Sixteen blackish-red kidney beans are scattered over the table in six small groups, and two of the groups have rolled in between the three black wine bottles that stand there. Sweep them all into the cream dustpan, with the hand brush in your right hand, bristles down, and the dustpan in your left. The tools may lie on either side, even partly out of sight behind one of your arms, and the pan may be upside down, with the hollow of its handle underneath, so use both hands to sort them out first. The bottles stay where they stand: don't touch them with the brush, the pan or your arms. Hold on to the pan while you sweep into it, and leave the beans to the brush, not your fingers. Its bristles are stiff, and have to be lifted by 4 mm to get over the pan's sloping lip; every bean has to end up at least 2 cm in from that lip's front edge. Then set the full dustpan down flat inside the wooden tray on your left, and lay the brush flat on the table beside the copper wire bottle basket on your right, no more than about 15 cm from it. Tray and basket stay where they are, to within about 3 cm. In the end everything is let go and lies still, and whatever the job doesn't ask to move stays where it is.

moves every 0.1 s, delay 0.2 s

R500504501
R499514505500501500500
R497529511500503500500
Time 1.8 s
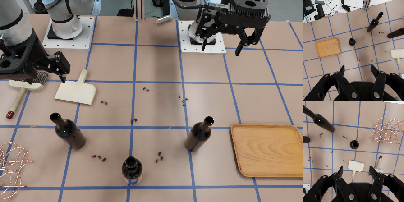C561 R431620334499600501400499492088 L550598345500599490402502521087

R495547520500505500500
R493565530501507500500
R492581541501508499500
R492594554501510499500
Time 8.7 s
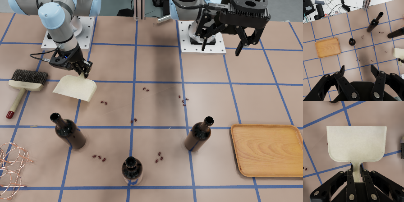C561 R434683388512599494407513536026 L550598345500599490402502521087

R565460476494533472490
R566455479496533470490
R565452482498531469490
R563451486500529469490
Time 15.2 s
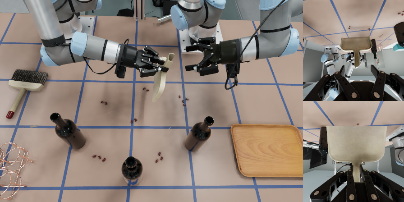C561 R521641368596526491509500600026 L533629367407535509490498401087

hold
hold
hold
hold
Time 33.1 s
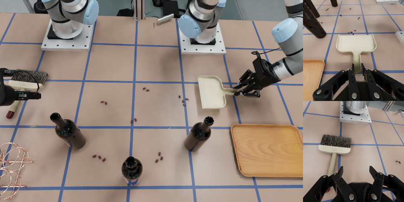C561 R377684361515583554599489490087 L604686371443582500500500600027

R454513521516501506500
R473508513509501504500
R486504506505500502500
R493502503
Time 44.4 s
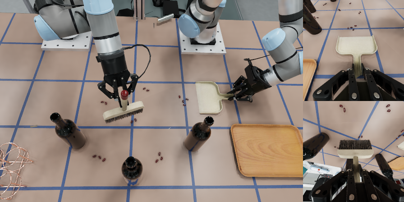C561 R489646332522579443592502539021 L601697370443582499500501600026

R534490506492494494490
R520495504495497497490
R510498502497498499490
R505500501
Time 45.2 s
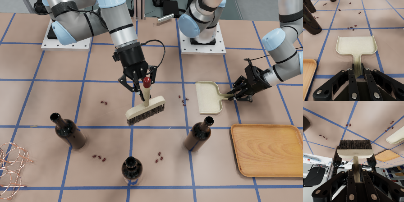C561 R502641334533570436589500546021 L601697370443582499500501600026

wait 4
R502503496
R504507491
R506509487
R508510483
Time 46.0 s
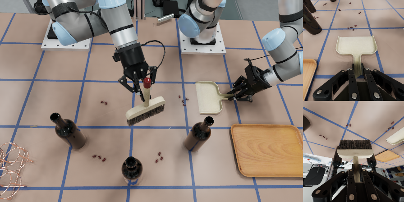C561 R502643334533570437589500546021 L601697370443582499500501600026

R508511481501500499490
R509512481
R509512481
R509511481
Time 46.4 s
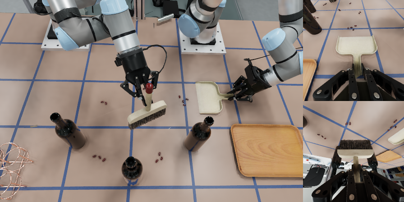C561 R504645330533570437589500546021 L601697370443582499500501600026

R509511480
R509510479
R509510479
R510510479
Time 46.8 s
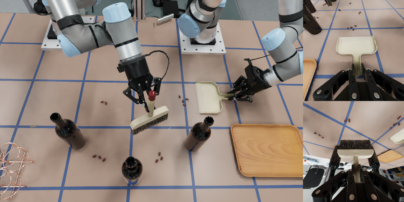C561 R506648326533571438589499546021 L601697370443582499500501600026

R510510479
R510509479
R510508479
R510507479
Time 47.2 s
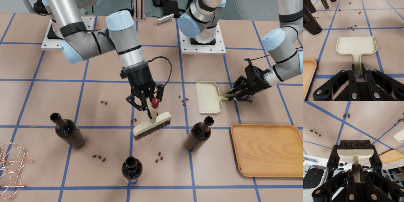C561 R509651321533571438589499546021 L601697370443582499500501600026

R510507478
R510507478
R510507478
R510507478
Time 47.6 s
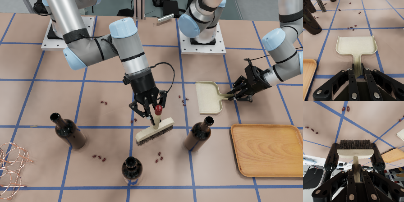C561 R511653316533570437589499546021 L601697370443582499500501600026

R510507479
R510507479
R510506478
R510506478
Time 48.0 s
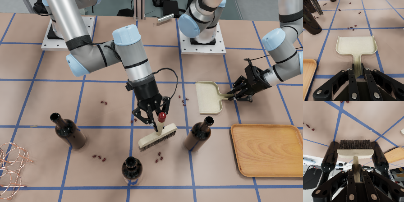C561 R514655311533570437589499546021 L601697370443582499500501600026

R510506478
R510506478
R510506477
R510505478
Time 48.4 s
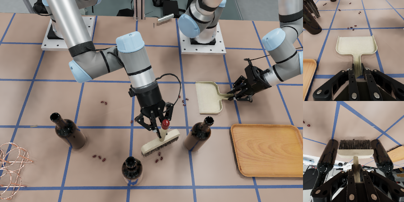C561 R517657306533570437589499546021 L601697370443582499500501600026

R510505478
R510505478
R510505478
R510505478
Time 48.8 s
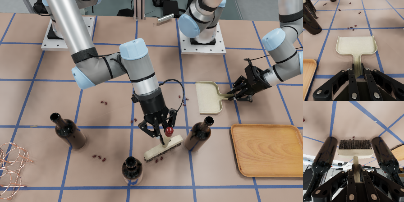C561 R519658301533570437589499546021 L601697370443582499500501600026

R510505478
R510505479
R509504481
R508504483
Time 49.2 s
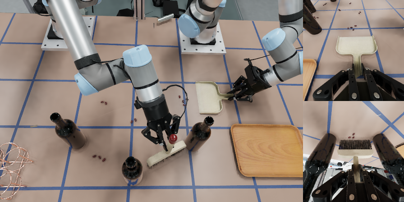C561 R522659296533570437589499546021 L601697370443582499500501600026

R507504485
R506505487
R505505488
R505505489
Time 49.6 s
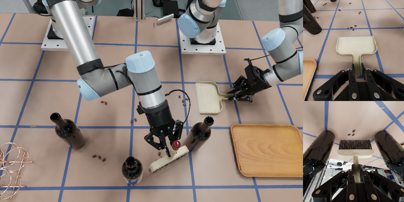C561 R524660292533570437589499546021 L601697370443582499500501600026

R504505490
R504505491
R504504492
R503504492
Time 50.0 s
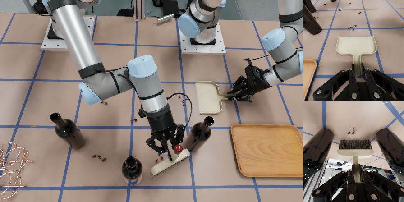C561 R525662290533570437589499546021 L601697370443582499500501600026

R503503493
R503503494
R503503494
R502503495
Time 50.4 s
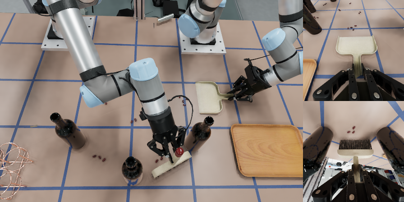C561 R526663288533570437589499546021 L601697370443582499500501600026

R501502497
R500501499
R499501501
R499500502
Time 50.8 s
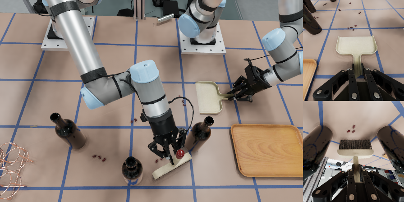C561 R526663288533571437589499546021 L601697370443582499500501600026

R498500503
R498500503
R498499503
R498497503
R498497503
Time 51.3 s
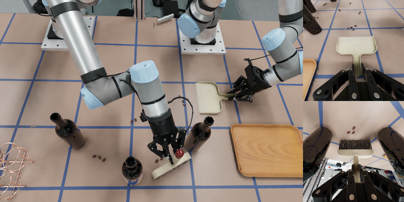C561 R526664288533571438589499546021 L601697370443582499500501600026

R498497503
R499497502
R499497502
R499497501
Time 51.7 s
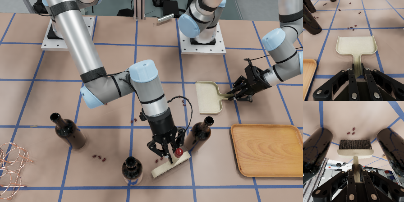C561 R525664289533571438589499546021 L601697370443582499500501600026

R500497500
R500497500
R500497500
R500497500
R500497500
R500498500
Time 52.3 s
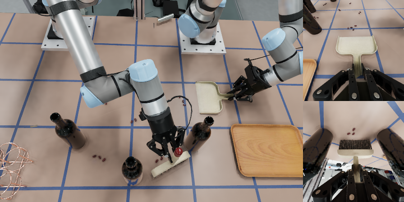C561 R525664289533571438589499546021 L601697370443582499500501600026

hold
hold
hold
hold
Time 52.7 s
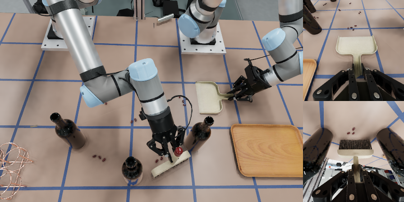C561 R525664290533570437589499546021 L601697370443582499500501600026

R497502505500500501490
R495503510
R494503512
R492502516
R491501518
R491501520
R490500521
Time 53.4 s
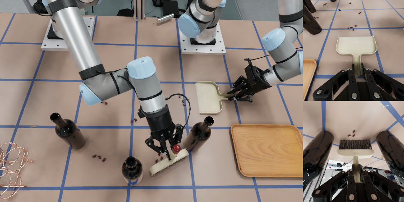C561 R523664293533571437589500546021 L601697370443582499500501600026

R490500522
R491500520
R491500521 L500499501
R490500521
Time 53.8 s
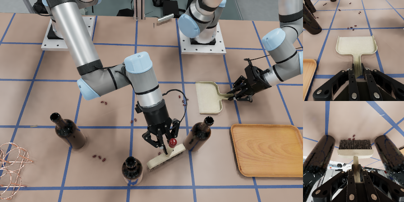C561 R521664297533571437589500546021 L601697370443582499500501600026

R490500522
R490500522
R490500522
R491500520 L501499500
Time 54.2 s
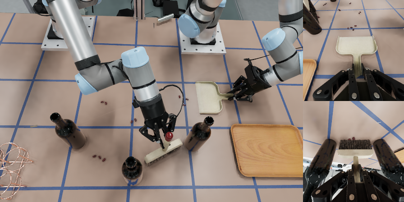C561 R518664302533571437589500546021 L601697371443582500500501600026

R491500520500501501490
R490500521
R490500522500502501490
R490501523500503500490
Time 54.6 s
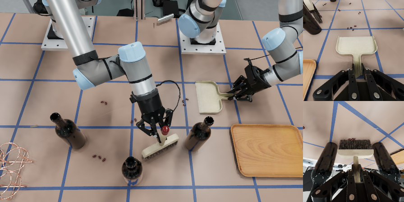C561 R516664307532571437589500546021 L601696371443582500500500600026

R490501523
R492501521
R492500521500503500490 L500499500
R492500521
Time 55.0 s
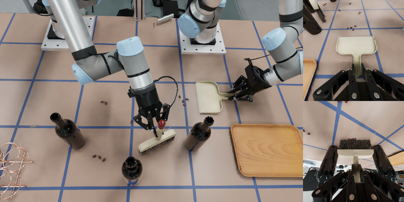C561 R513664312531571437590500544021 L601696371443582500500500600026

R492500522 L500499500500500499490
R491500523500503500490
R491500524
R492500522
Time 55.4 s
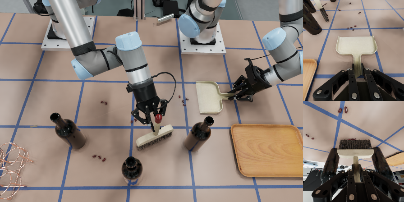C561 R511664317530571436591500542021 L601696371443582500500500600026

R492500522500502500490
R492500522
R492500522500502500490
R492500523
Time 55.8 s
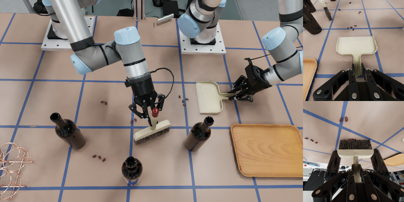C561 R508664322529571435591500541021 L601696371444583500500500600026

R492500523500503500490
R493500521
R493501522
R493501522500502500490
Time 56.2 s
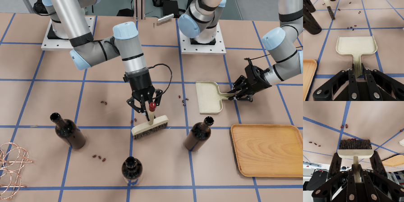C561 R506664328528571435592500539021 L601696371444583500500500600026

R493501523500502500490
R492500523500503501490 L500499500
R492500524
R493500521
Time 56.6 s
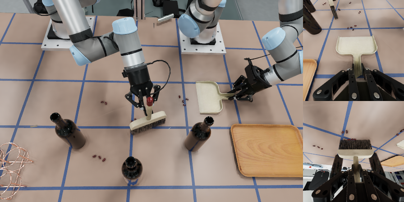C561 R504664333526571435593500537021 L601696371444583500500500600026

R493500522500503500490
R493500522500503500490
R493500523500504500490
R493500524500504500490
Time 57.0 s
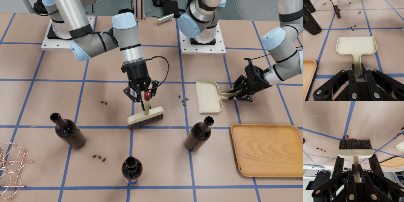C561 R502664338525571434594500535020 L601696371444583500500500600026

R493500524500504500490
R494500522500503500490
R494500522500503500490 L500500500500501499490
R495500522500503500490
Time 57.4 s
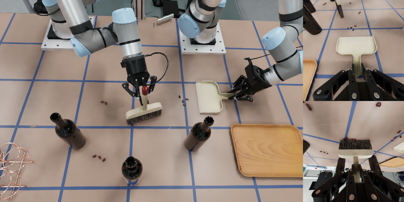C561 R500664343522571433595500532020 L601696371444583500500500600026

R494501523500503500490
R494501524500504500490
R494501524500504500490
R495500522500504500490
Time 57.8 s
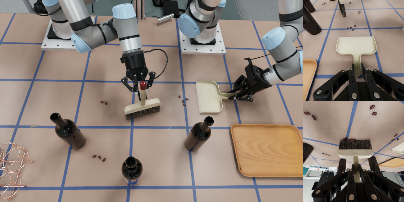C561 R498664348521571433596500529020 L601696371444583500501500600026

R495500522500503500490
R495500523500503500490 L500499500
R495500523500503500490
R495500524500504500490
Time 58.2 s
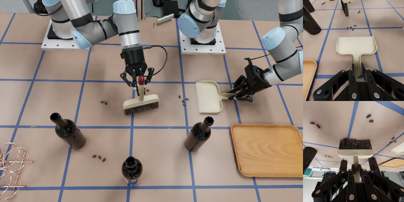C561 R497664354519571432596500526020 L601696371445583500501500600026

R495500525500504500490
R496500522500504500490
R496500523
R496501523
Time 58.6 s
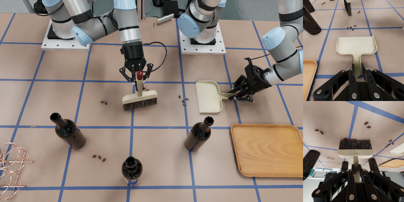C561 R495664359517571432597500523020 L601696371445583500501500600026

R496501524
R496501524
R496500524
R496500522
